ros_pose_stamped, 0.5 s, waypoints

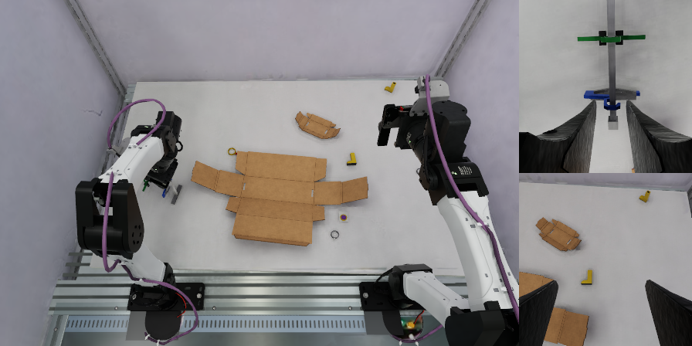R 339 -284 293, 94 4 -34, 5 -100 1, 85. L 307 339 84, 12 49 -86, 97 -26 -1, 29. Camera -167 21 946, 50 4 -87, 0 -100 -4
right_pose: {position: {x: 0.3387, y: -0.2839, z: 0.2926}, orientation: {x: -0.820, y: -0.024, z: -0.572, w: 0.011}}
right_gripper: {position: 0.0854}
left_pose: {position: {x: 0.3069, y: 0.3391, z: 0.0839}, orientation: {x: -0.767, y: -0.586, z: -0.203, w: 0.164}}
left_gripper: {position: 0.0289}

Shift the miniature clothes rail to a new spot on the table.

right_pose: {position: {x: 0.3388, y: -0.2839, z: 0.2927}, orientation: {x: -0.819, y: -0.023, z: -0.573, w: 0.010}}
left_pose: {position: {x: 0.3082, y: 0.3425, z: 0.0865}, orientation: {x: -0.767, y: -0.586, z: -0.203, w: 0.164}}
left_gripper: {position: 0.0000}
